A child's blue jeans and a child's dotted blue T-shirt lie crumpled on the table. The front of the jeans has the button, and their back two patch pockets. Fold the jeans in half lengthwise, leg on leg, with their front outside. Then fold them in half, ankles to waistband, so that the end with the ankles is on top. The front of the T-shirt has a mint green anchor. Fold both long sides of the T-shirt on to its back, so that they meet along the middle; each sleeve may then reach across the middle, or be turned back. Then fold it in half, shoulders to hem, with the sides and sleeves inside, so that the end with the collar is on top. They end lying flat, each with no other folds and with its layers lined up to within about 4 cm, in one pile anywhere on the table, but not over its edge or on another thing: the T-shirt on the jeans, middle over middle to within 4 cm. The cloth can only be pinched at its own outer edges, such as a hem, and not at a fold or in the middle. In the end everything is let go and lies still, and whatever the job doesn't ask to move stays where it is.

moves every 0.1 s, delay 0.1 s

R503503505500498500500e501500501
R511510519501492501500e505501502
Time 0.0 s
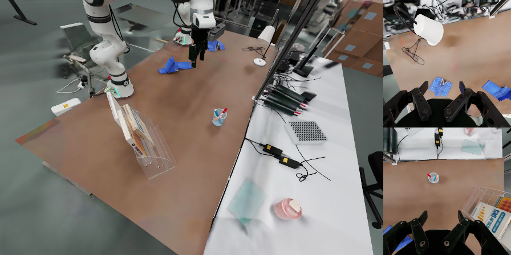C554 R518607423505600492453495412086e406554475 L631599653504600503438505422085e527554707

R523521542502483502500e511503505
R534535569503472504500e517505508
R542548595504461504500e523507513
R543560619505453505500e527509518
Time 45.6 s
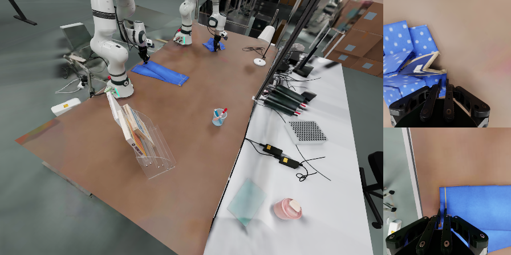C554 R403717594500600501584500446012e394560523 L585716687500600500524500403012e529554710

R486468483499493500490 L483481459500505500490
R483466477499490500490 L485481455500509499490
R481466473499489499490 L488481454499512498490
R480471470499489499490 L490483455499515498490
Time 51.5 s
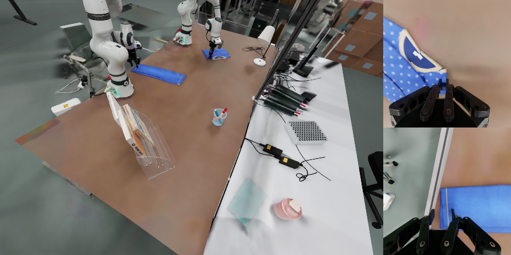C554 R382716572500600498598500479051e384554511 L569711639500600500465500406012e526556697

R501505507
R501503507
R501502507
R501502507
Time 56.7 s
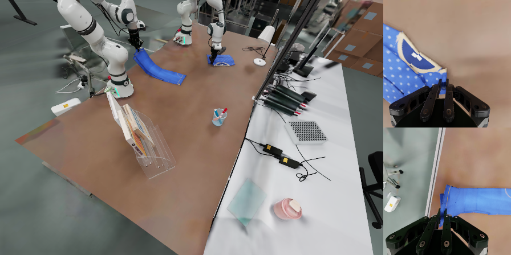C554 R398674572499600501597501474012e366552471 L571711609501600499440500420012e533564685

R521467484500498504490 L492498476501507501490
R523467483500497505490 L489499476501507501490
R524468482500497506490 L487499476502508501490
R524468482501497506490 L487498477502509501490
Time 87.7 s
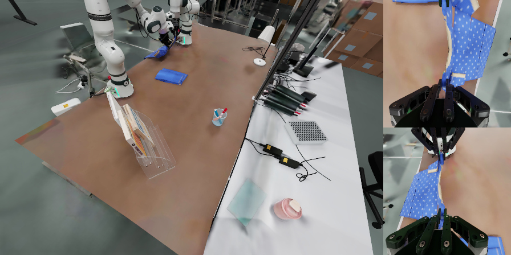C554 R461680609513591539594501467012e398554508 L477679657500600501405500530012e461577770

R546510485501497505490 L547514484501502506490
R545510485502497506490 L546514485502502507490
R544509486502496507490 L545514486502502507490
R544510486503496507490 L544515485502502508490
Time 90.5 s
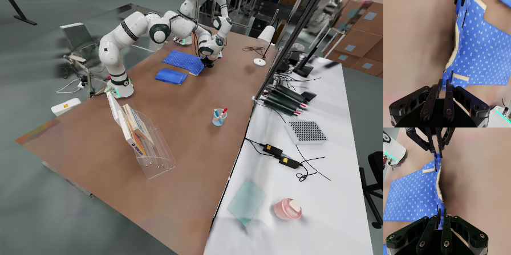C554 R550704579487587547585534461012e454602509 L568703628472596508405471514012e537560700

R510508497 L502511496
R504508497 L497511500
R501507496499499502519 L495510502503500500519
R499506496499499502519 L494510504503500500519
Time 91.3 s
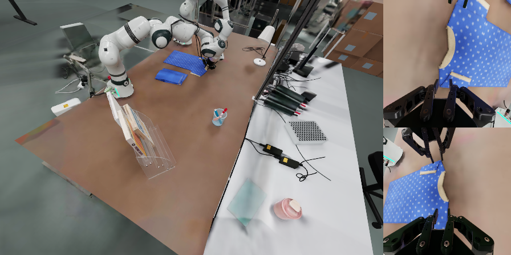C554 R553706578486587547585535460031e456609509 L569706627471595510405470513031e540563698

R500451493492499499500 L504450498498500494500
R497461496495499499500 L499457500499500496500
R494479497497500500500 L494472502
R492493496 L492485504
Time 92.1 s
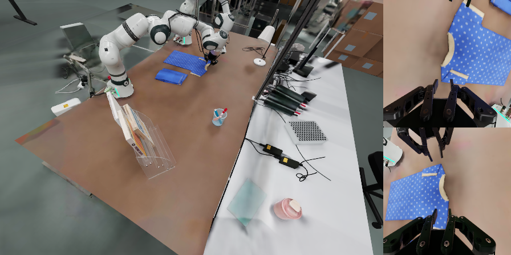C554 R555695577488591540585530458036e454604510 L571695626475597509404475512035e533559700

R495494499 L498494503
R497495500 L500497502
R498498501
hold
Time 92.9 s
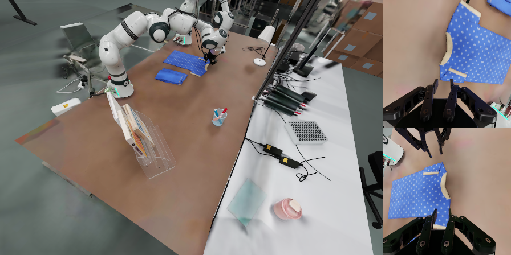C554 R553694576487591540585530458036e453602510 L570693627476597509404475513035e531557701

R502501502 L500502497
R502501502 L500502498
R502501502 L500502498
R502501502 L501502498
R502501502 L501501498
R502501502 L501500498
R502501501 L502500498
R502501501 L502499498
R502501501 L502500498
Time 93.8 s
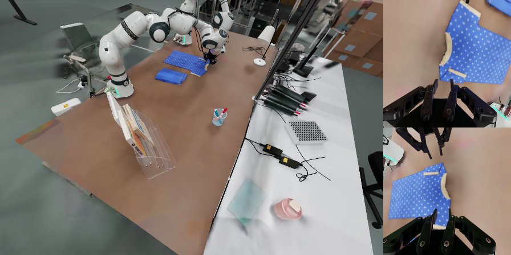C554 R553694576487591540585531458036e453602510 L570694627476597509404475513035e531557700

R502501501
R502501501
R503500501
R503500501
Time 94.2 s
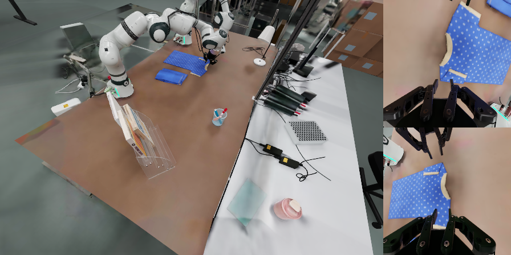C554 R553694576487591540585531458036e453602510 L570694626476597509404475513035e532558700

R503500501
R502500501
hold
hold
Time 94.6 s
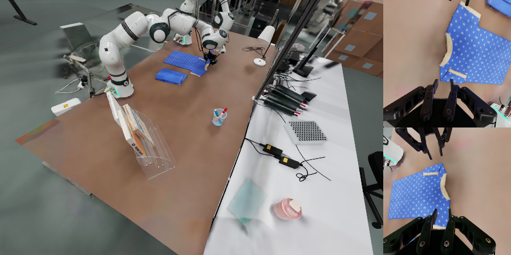C554 R554694576487591540585531458036e453602510 L570694626476597509404475513035e532558700

hold
hold
hold
R485500498496505502540 L496500502500495497505
R471501497492510504540 L491500503501490496505
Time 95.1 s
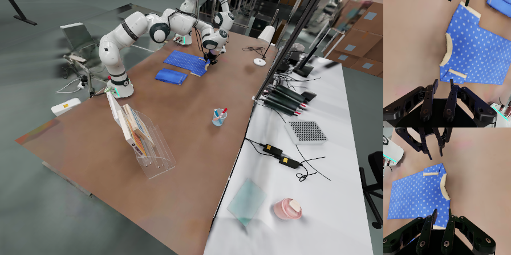C554 R554694577488591540585530458037e453602510 L570694626476597508404475513036e532558700

R456501496487516505537 L486500505501486494500
R444497493484518506528 L482499507502484493500
R438493489483520505519 L479497509502483492500
R435492483482520505510 L478496510502483491500
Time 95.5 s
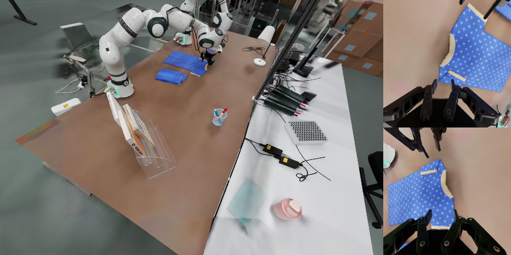C554 R546696579489593534578530445069e448596514 L568695626478597507403478500041e530557700

R434492479482521504500 L479495510501482491500
R433494477482521504500 L479495511501482491500
R434494478483522503500 L480495511501482491500
R434495478483522502500 L480495511501482491500
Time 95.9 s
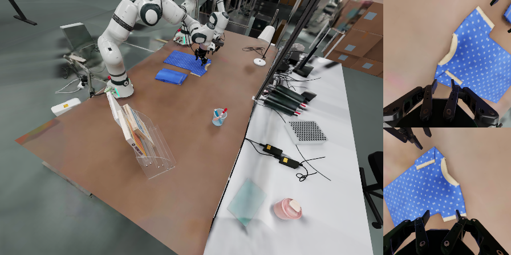C554 R532696579490597522565523427076e438584518 L563695627483598505403484483041e524555701

R435495479483522501500 L480496511500482491500
R435495480484521500500 L480496510500482491500
R436494481484521499500 L480496511499482492500
R437494481485521498500 L481496511499482492500
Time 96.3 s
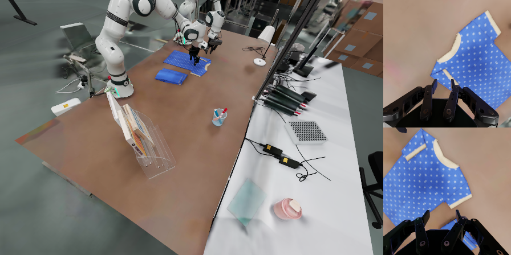C554 R516696577492599509548512413076e428575521 L559695629488599504406490466041e518553702

R438494481485522498500 L481496511499482492500
R439494481485522497500 L481497511499482492500
R440494481485521496500 L481497510499482492500
R441494482486521495500 L481498510498482492500
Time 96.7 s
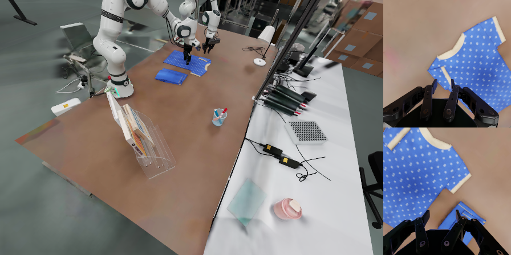C554 R501696575493600495530498405076e419569522 L554696630493600502413495450041e513551704

R441495483489521496500 L482499510498482493500
R442495483493521496500 L482500510499482494500
R443496482495521496500 L483501510499482496500
R443496481497521495500 L484502509499482496500
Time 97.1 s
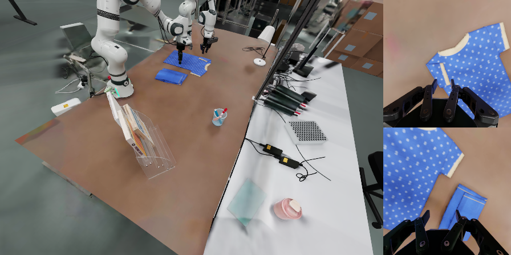C554 R486697575494599487510487401076e411564522 L549697632497600501423498436041e508550705

R446497481498520496500 L486504508499483497500
R450497482498518496500 L488505507499485497500
R457497483498515497500 L489504505499487497500
R469496485499511497500 L492502504499491498500
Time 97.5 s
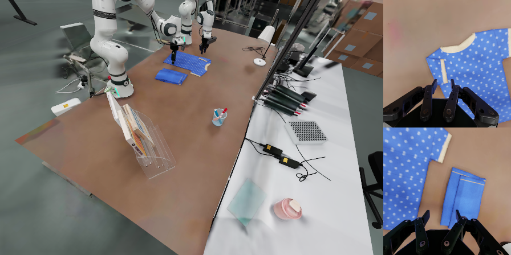C554 R472698573494599486491485402076e405560519 L546699634498600501434499425041e507550705

R475497486499509497500 L493502503499493498500
R478497487499508497500 L494502502499493498500
R479498487499507497500 L494503502499494498500
R480497488499506498500 L494503502499495498500
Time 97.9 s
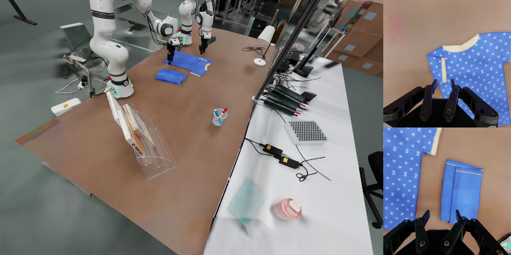C554 R466699572495599486481485403076e402559516 L545699634498600501441500419041e507550705

R481497488499506498500 L494503502499495498500
R482497489499506498500 L494504501499496498500
R483497489499505498500 L494504501499496498500
R483497489499505498500 L494504501499496498500
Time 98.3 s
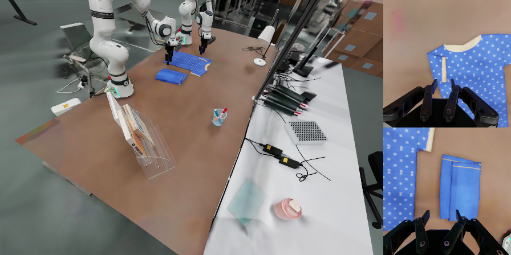C554 R463700572494599486477485404076e401558516 L544700635498600501444500417041e507550705

R486496489499504498500 L495503501500497498500
R488495490499503498500 L496503500
R491494490 L496502500
R492494490 L497502500
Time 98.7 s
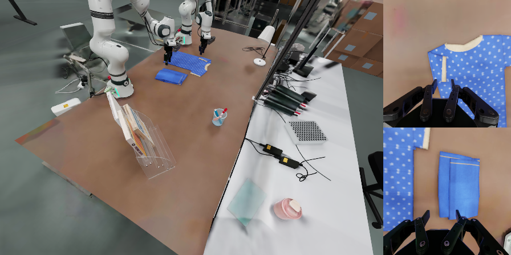C554 R461700572495599486474485405076e400557515 L544700635499600501447500415041e507550705

R493494490 L497502500
R493494490 L497502500
R493495492 L498502500
R494496495
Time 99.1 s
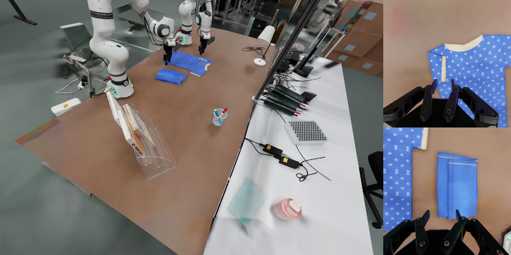C554 R460700570495599485473485405076e400557514 L543701635500600501447500415041e507550705

R496497497
R499499499
hold
R502502501
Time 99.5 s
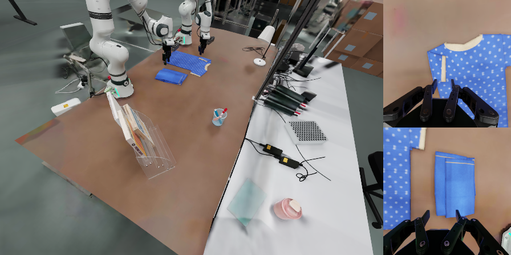C554 R459698569496599486473485405076e399556512 L543701635500600501447501415041e507550704

R502502501
R502502501
R502502501
R502502501
R502502501
R502502501
R502502501
R506514500499499500500 L501510501
R510524498 L502520501
R510524498 L501521502
R509526498 L501524502
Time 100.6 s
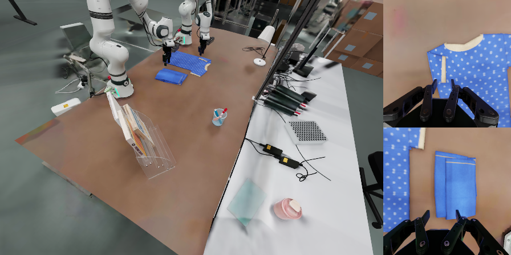C554 R460702568497599485473485405076e399557514 L543703635502600501446502416041e509551704

R507525500500498501500 L502524501
R505522501501497502500 L503522500
R503519502501498502500 L502519499
R502516503502498502500 L502515497
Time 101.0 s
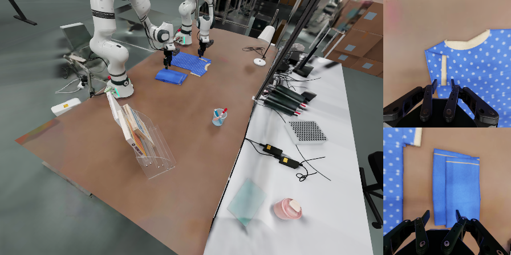C554 R461709567498599483473483405076e402560519 L543710636501600501446501416041e517553701

R501513505502499502500 L502512496
R500512505502499503500 L502510495
R500511505502499503500 L503509496
R500509504502499502500 L503507496
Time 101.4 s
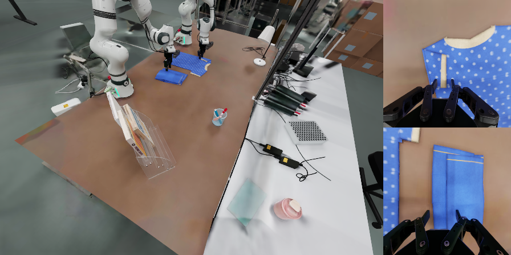C554 R462713567498599483474483405076e404562522 L543714636500600501446501416041e522555698

R500508504 L503507496
R500508504 L504506497
R499506504501499503500 L504504497
R499504504501499503500 L504503497
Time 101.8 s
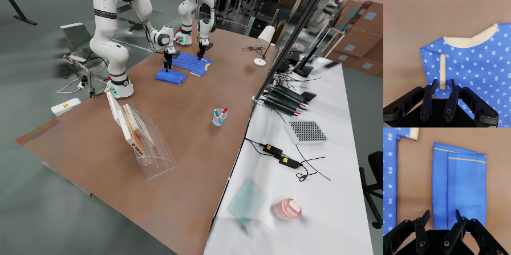C554 R462715567498599483474484405076e404563523 L542716636500600501446500416041e524556697

R500502504502499503500 L504501497
R499501503502499502500 L504501497
R499500503502499502500 L504501497
R499500503 L504501497
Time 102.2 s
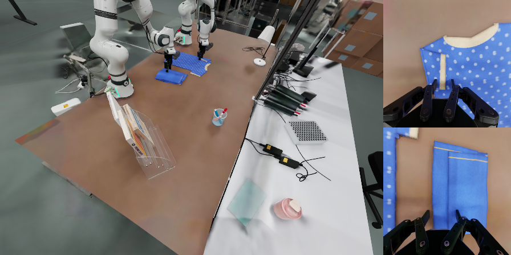C554 R462716567498599484474484405076e405563524 L543716636500600501446501416041e525556697

R499500503 L504501497
L503501497
L502500497
L501500497
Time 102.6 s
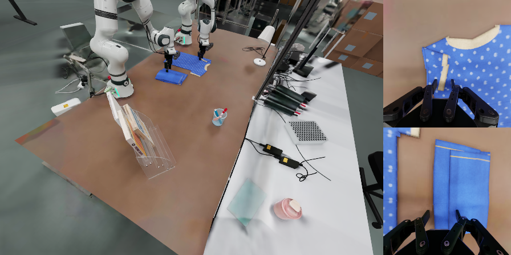C554 R462716568496599485475485404076e405563524 L543716636500600501447501415041e525556697

L500500498
hold
R500500500500500500460 L500501499500500501460
R500499499500500500460 L500501499500500501460
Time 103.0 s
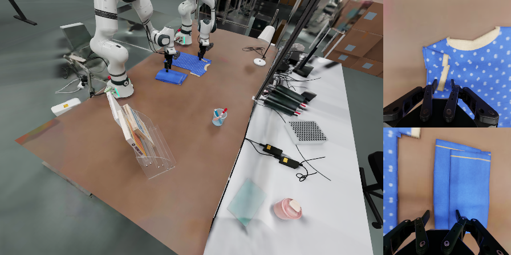C554 R462716568496599485475485404074e405563524 L544716635500600500447501415039e525556696

R500499499500500500460 L499501499499501501463
R500498499500500500460 L496500497499501501473
R500498499499500500460 L496502502500501501483
R497500497499500501460 L496501505500500501488
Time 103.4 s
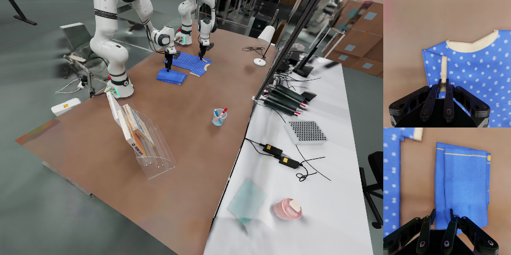C554 R463715569497599486475486404040e405563523 L545715634501600500447501415012e525556696

R495502494498500501465 L496501505500500501488
R495503493498500501474 L496501505500500501488
R495503492498500501484 L496501505
R495503492498500501484 L496501505
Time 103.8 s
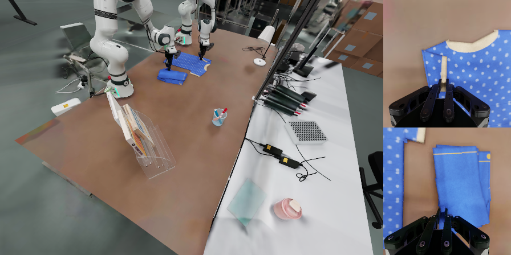C554 R463715570497599486475486404017e405563523 L545715634501600500447501415012e525556696

R495503493498500501484 L496501505
R495502493 L496501505
R496502494 L496501505
R497502495 L496501505
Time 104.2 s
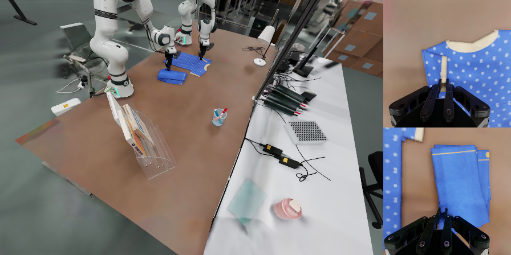C554 R463715569496599486475485404017e405563523 L545715634501600500447500415012e525556696

R497502495 L496501505
R497502495 L496501505
R497501495 L496501505
R497501495 L496501505
R497501496 L496501505
R497501496 L496501505
R497501496 L496501505
R498501496 L496501505
R498501496 L497501505
R498501496 L497501505
R498501496 L497501505
R498501496 L497501505
R498501496 L497501505
R498501496 L497501505
R498501496 L497501505
R498501496 L497501505
R498501496 L497501505
R498498496 L496486504
R498495495499499500490 L496471504
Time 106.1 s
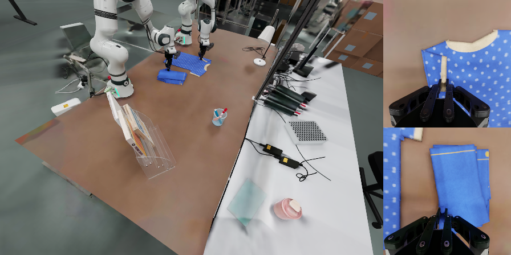C554 R462715569496599486475485404016e405563523 L544715634500600499447499415012e524556697

R498492494499498501490 L497457504
R498492494 L503460505502502497490
R499490494500497500490 L507453505502502495490
R500487494 L507449505502501495490
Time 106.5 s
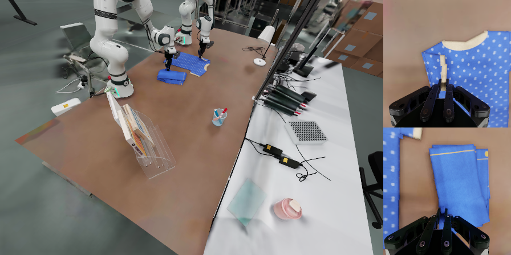C554 R462715568495599485476484404016e405563523 L541707633496600498447496415012e515553701

R500484494500497500490 L506443503502501495490
R500482494500497500490 L504443497502501495490
R501480494500496500490 L501443491502502495490
R501479495501496499490 L494453478501502496490
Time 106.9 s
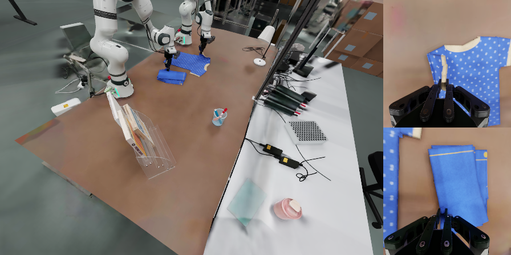C554 R461714567495599484478484404016e405562522 L542697633497600499448498415012e503550706

R501478495501496499490 L489462469501501497490
R501479493501497499490 L486478463
R501480492 L484491459
R501484492 L485503459
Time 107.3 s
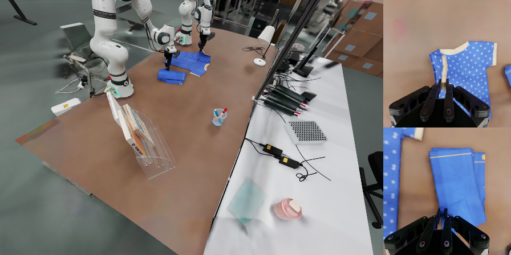C554 R461712566495599484481484403016e404561520 L540689625500600499446499416012e498549707

R501488492 L487512458
R501492493 L490520458
R502495495 L492525458
R503496498 L493530460
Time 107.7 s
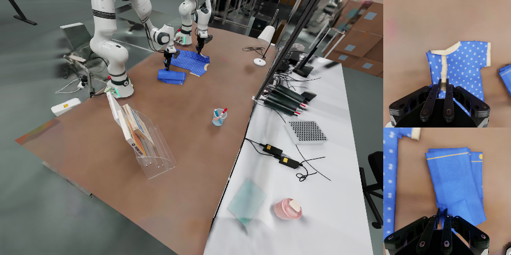C554 R460712564494599484481483403016e403560519 L535692616501600501445501416012e508551702

R504498500 L493534462
R506500501 L495537467
R506502503502499498490 L498539471
R507503504502499498490 L501535477
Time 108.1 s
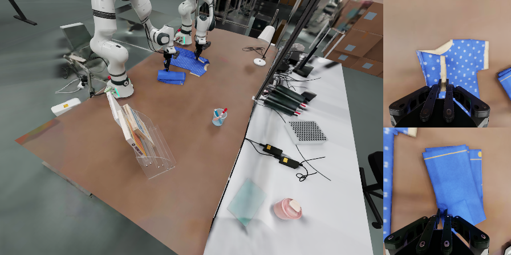C554 R459712563494598483481482403016e404560519 L531703608498600500445499416012e523557693

R507503504502499498490 L504529481
R507501505502499498490 L507519484500499497490
R507500506502499498490 L509511486499499496490
R507498507503500497490 L511503488499499496490
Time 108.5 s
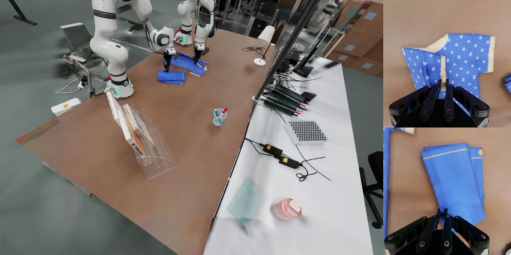C554 R459714562494598483482482403016e404561520 L529713605496600501446499416012e530563686

R507498507503500497490 L511498490499499495490
R507497507502500498515 L512495491499499495519
R506496506502500498515 L512494492499499495519
R505496505502500498515 L511493492499499495519
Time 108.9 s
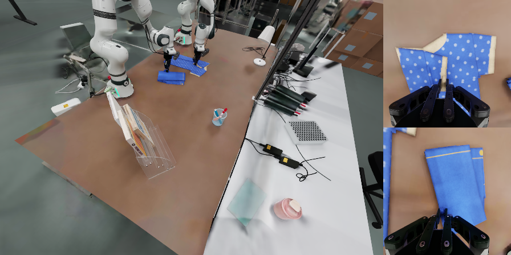C554 R460714563494598483482483403020e404561520 L529714604496600501446498416017e532564684

R504496504502500499507 L511493493500499495509
R504472505502500499504 L510470494500499496505
R504449505504500498505 L507447497500499497505
R503450505503500499500 L505451502
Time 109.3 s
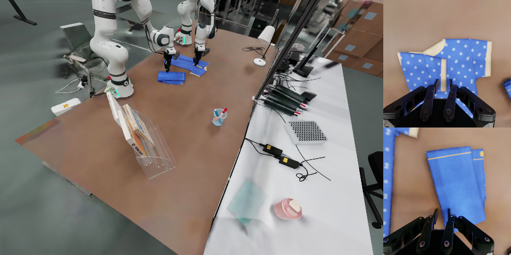C554 R461713564495599485482484403033e404560519 L531712601498600499447498415033e530564684

R501458501 L503461507502501498500
R498473497 L502479512502501498500
R497486494 L499492514
R497492493 L498498514502501501500
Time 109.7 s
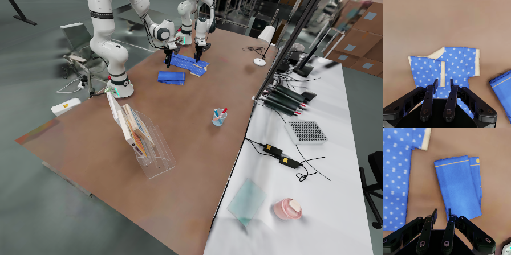C554 R462703566496599488482488402035e401557513 L532701599501600498447499415036e525559689

R498494494 L498498513502501502500
R498494497 L500497510
R499495500 L501495506
R499497501 L501496503
